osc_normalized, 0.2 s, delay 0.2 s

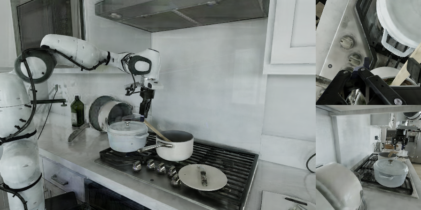R 526 30 253, -10 15 -98, 68 73 4, 62. Camera 72 -816 489, 53 83 -17, 84 -54 0

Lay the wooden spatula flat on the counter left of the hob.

[0.070, 0.017, 0.006, -0.008, 0.002, -0.043, -0.41]
